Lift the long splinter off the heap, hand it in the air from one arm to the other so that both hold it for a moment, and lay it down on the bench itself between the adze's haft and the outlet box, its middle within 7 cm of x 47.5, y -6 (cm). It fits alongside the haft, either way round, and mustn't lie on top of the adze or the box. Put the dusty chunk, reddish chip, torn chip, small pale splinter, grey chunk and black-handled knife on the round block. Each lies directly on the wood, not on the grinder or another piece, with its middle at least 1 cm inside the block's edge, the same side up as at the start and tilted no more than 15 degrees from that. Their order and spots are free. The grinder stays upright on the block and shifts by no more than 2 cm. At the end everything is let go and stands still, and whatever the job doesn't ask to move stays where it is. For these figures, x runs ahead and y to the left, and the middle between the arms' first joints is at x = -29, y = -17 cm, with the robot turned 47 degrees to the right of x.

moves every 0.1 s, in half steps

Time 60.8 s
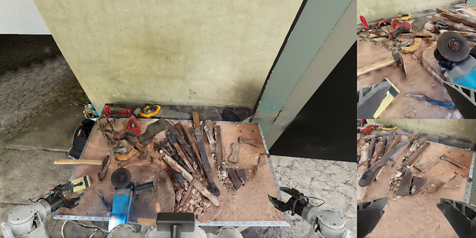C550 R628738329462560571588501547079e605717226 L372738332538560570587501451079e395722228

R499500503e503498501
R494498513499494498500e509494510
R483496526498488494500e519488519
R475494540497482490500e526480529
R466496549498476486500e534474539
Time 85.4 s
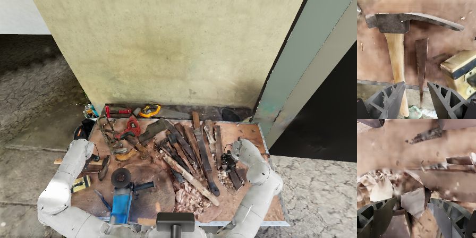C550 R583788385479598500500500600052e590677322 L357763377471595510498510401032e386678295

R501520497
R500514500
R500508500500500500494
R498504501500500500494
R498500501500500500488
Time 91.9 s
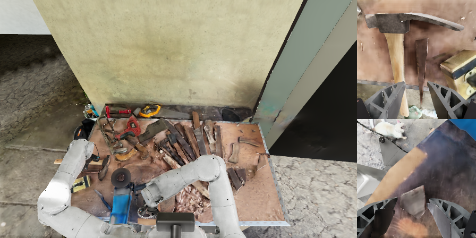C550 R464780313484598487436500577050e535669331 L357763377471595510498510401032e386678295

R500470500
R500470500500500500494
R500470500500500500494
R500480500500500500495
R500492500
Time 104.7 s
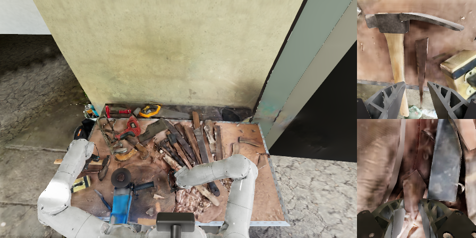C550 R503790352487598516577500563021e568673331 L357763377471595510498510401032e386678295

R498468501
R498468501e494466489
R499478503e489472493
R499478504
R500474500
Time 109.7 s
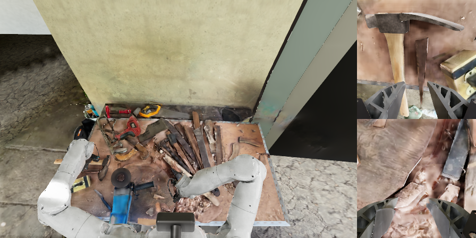C550 R509781341488597520564492576049e572663326 L357763377471595510498510401032e386678295

R615526563504522492500e568512478
R551512521501510497500e528504489
R512502505
hold
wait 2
R500512500
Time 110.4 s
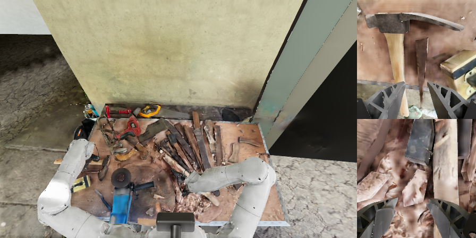C550 R520783347492597522569490571049e579664324 L357763377471595510498510401032e386678295

R500524500
R499532498497498499500
R500532500
R500524500
R501518497
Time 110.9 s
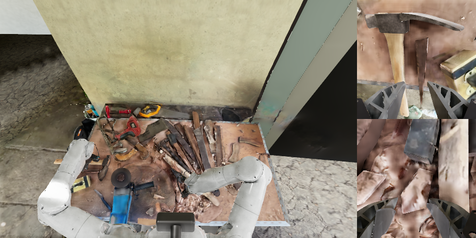C550 R519789347492597522569490572049e578668326 L357763377471595510498510401032e386678295

R499510498500498500494
R499504498500500500494
R499502498500500500488
R499502498500500500488
R499502498500500500488
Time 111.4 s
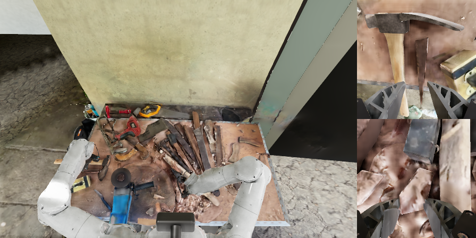C550 R520790347492597522569490572036e577669326 L357763377471595510498510401032e386678295

R499502498500500500488
R499500498500500500494
R499500498500500500494
R499488498500500500494
R499476498500500500504
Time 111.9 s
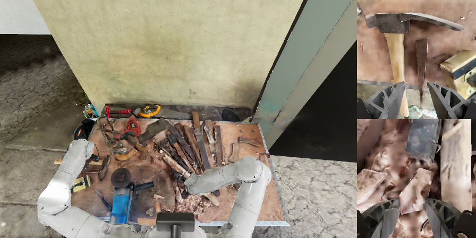C550 R520789346492597521569490572036e578668326 L357763377471595510498510401032e386678295

R499468504
R500466506
R499476504
R499476504
R501472502
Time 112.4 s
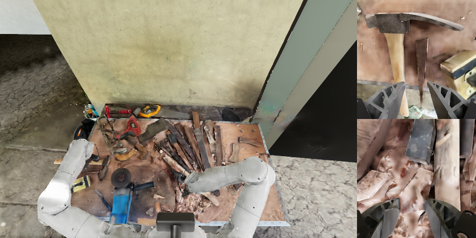C550 R520783346492597521569490572036e579664323 L357763377471595510498510401032e386678295

R499466504
R499466504
R497476505
R497488505
R501496502
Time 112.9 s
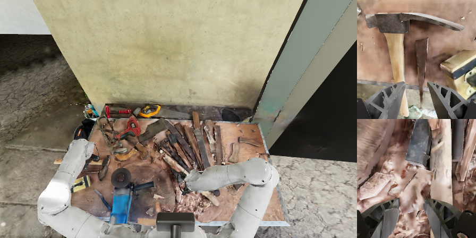C550 R520778347492597522569489572036e579661322 L357763377471595510498510401032e386678295

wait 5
R485500511500494500500e490502508
R447500536500480500500e461508523
R397500559499468503500e426520543
R359500559497462503500e402532549
R344498543497462503500e395540545
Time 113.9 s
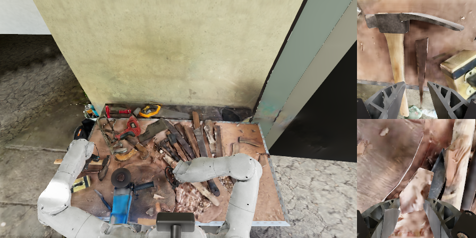C550 R502777356487598518553491585036e568664328 L357763377471595510498510401032e386678295

R355496520495468504500e406540535
R403498504495482504500e439530520
R458500501497494503500e473514509
R491502499
hold
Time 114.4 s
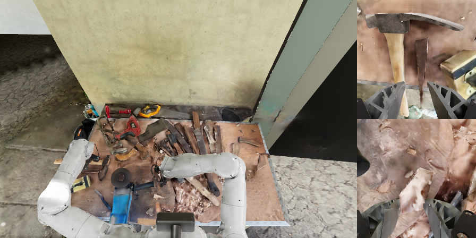C550 R481776358482598512539495592036e555669332 L357763377471595510498510401032e386678295

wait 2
R500510500
R500518500
R500518500e478490497
R500514500e473484496
R502508506
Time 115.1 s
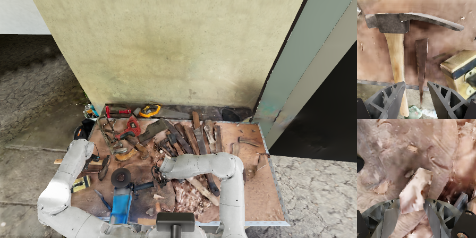C550 R481780358482598512539495592036e552668332 L357763377471595510498510401032e386678295

R501504504502500499514
R498500501500500500514
R499500498500500500509
hold
hold
hold
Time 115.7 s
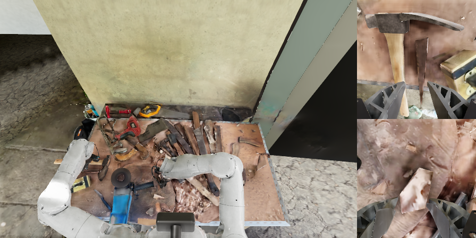C550 R481780359483598513539495592049e551668332 L357763377471595510498510401032e386678295

R498488501500500500514
R500476500500500500514
R498468501500500500508
R501468502e496470487
R499468503e493468485
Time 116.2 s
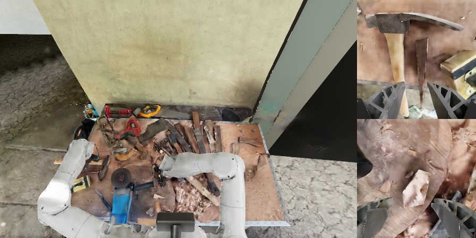C550 R481774358482598512539496592063e552664330 L357763377471595510498510401032e386678295

R501482504
R502494499
hold
hold
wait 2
R501502502502498499500e500500500
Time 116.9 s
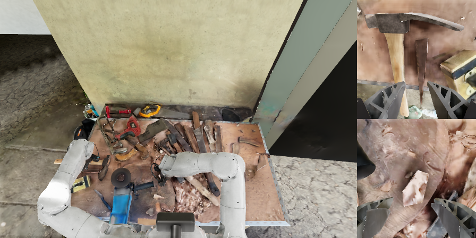C550 R481772359483598513539495592063e551662329 L357763377471595510498510401032e386678295

R501502504503492501500e502498499
R501504504506486504500e503494497
R504504505508480506500e506490494
R506506500508472506500e508488493
R510508492508464504500e508486493
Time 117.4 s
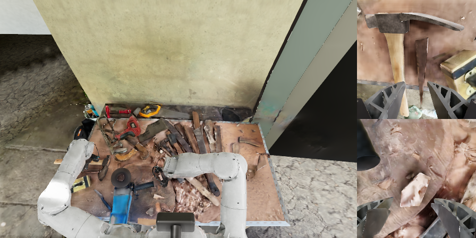C550 R481774359476596515520490597063e553660328 L357763377471595510498510401032e386678295

R517510482505458503500e510486492
R524510471503454501500e511484490
R534512462499452498500e511484490
R544514454496450495500e511484490
R553516449496452493500e510484491
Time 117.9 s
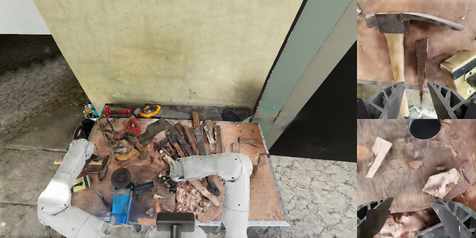C550 R489777349472596502476491596063e555656326 L357763377471595510498510401032e386678295

R559514449494454489500e510486491
R560512453492458488500e508488491
R553508462492466490500e508490493
R545506471495476491500e506492494
R528504482496486495500e503496497
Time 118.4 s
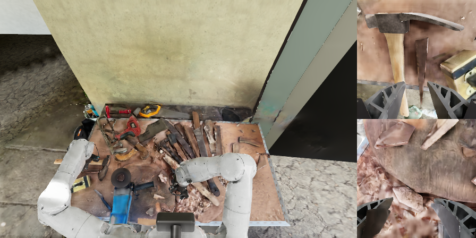C550 R502779339482598489446499584063e557653324 L357763377471595510498510401032e386678295

R511502494497494499500e502498499
hold
hold
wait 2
R500512500
R500524500
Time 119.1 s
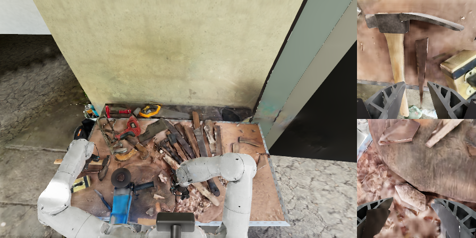C550 R503781339482598489445500584063e557654325 L357763377471595510498510401032e386678295

R499530496
R499530496
R499532496
R499532496
R501528496
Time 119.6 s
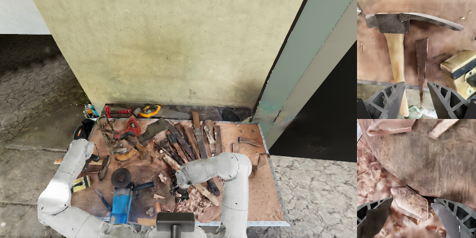C550 R503788338482598488445500584063e555659328 L357763377471595510498510401032e386678295

R501520497
R499514498
R497508499500500500494
R499504498500500500494
R500502500500500500488
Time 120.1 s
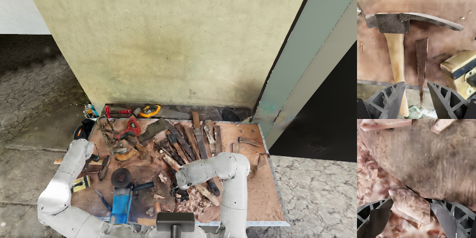C550 R503790338482598488445500584056e554661329 L357763377471595510498510401032e386678295

R500502500500500500488
R499502498500500500488
R499502498500500500488
R499502498500500500494
R500500500500500500494
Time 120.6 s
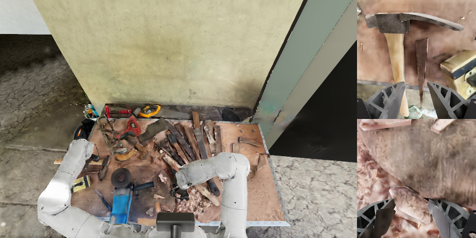C550 R503791338482598488445500584049e554661329 L357763377471595510498510401032e386678295

R500488500500500500494
R499476498500500500504
R498468501
R499468503
R499478504
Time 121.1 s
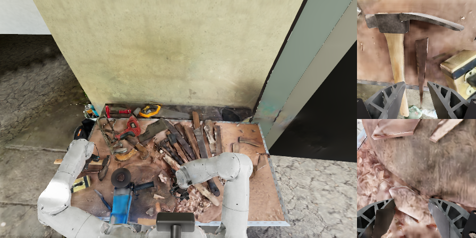C550 R503785338483598488445500584049e555657327 L357763377471595510498510401032e386678295

R499478503
R500472500
R499466503
R499466503
R499476503
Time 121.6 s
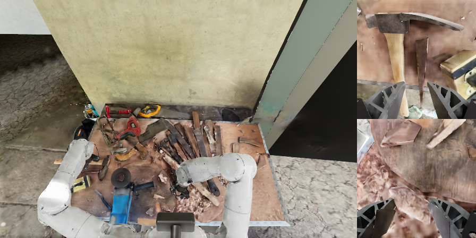C550 R503779338483598488445500584049e557653324 L357763377471595510498510401032e386678295

R499490503
hold
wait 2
R482498504500498500500e498510507
R443500512e494538525
R409500517e489562537
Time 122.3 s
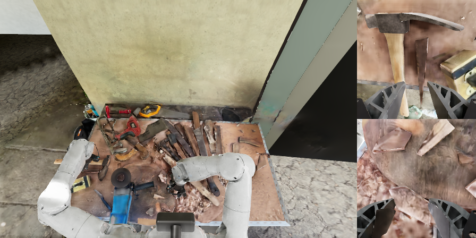C550 R496778340484598489445500583049e557656326 L357763377471595510498510401032e386678295

R416498508e489556531
R456498500e494530515
R487500498
hold
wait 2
R500510500
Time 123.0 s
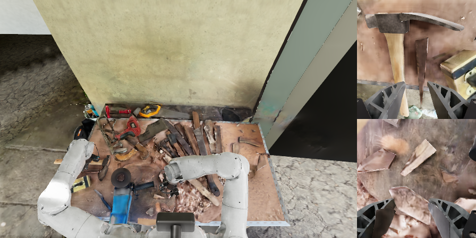C550 R488778341483598488444500583049e555663330 L357763377471595510498510401032e386678295

R500520500
R502516499
R502512499
R500510500
R499506498500502500514
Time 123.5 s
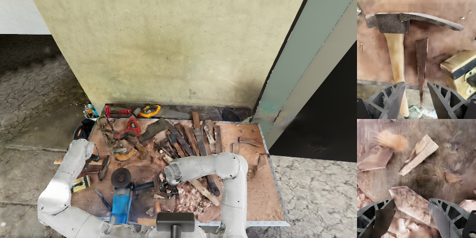C550 R488781341483598488445500583051e555665331 L357763377471595510498510401032e386678295

R500502500500502500514
R500502500500500500509
hold
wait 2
R500488500
R500476500
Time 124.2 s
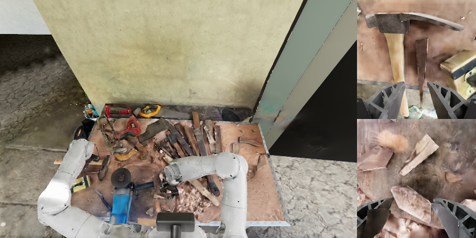C550 R488780341483598488445500583062e555664330 L357763377471595510498510401032e386678295

R499468503
R499468503
R501468502
R501470502
R499482503
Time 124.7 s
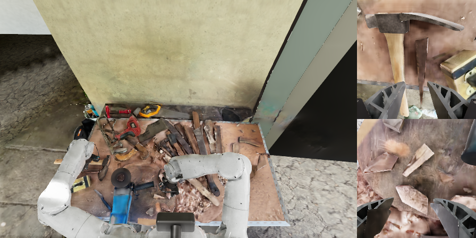C550 R488774341483598488445500583062e556660328 L357763377471595510498510401032e386678295

R499492503
hold
hold
L502502499500504500500e499498498
L505504496497510499500e498494494
L511506490496520499500e499488492
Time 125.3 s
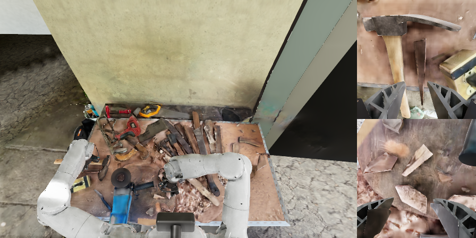C550 R488773341483598489445500583062e557660328 L358764377472595510493509401032e386677295

L519510481493528498500e499480485
L527516468489536497500e498476482
L534522455485540494500e499472477
L540526441484540490500e500470475
L543530425483538487500e498470469
